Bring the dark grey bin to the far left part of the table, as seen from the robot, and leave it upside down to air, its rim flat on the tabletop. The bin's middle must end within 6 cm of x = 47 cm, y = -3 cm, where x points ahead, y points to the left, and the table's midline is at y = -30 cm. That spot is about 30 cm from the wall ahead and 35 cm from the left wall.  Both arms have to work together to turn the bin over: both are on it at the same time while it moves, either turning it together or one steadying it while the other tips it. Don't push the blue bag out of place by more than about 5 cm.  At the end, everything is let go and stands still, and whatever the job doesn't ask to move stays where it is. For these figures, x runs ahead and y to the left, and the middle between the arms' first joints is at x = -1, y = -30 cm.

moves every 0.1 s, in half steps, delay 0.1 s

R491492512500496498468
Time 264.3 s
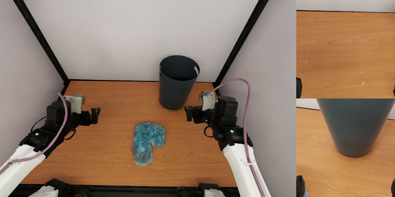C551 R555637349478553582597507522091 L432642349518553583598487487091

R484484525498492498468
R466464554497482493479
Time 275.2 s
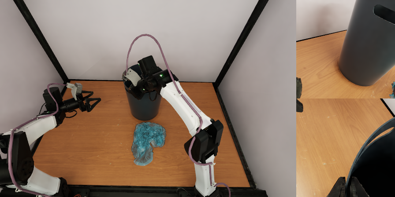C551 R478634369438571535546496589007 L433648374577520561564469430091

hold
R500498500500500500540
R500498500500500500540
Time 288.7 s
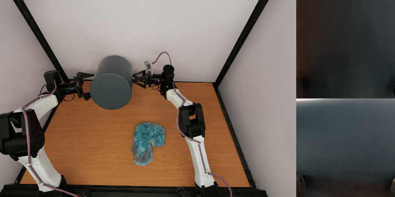C551 R477638397400492496493550586090 L429642388590514541491414550091

R395530473443480500500 L449482462447494478500
R395530475443482500500 L449476462450496477500
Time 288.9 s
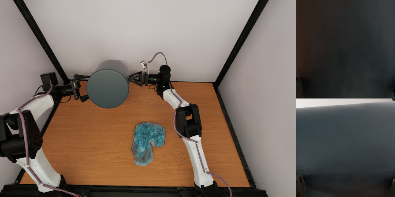C551 R473637397401491495490561579090 L425644386589517543486422560091

R397534475441486497500 L449474462450496475500
R396542477440488495500 L449474462451496473500
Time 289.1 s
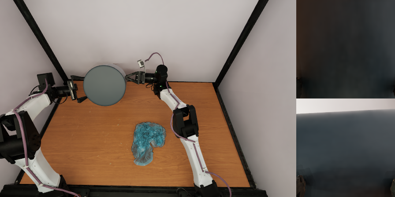C551 R468634397401489495488569571090 L421643385588520544481431570091

R398556478438488493500 L449480462452496469500
R398564478437490490500 L450486465452496467500
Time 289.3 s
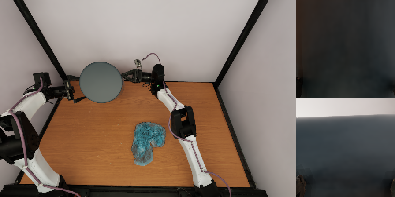C551 R464633397401488497489578562090 L418643383587523544476441577091

R401578476435490488500 L452500467452496465500
R403588475436492486500 L451510473453494463500
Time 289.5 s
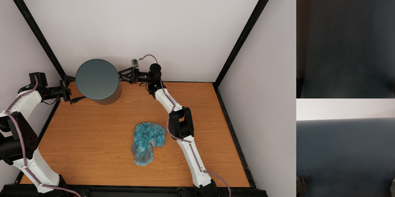C551 R460633398401488499490585551090 L415642380586525545471452583091

R406598473434492483500 L452522477454494459500
R408606472436492482500 L453530481452494457500
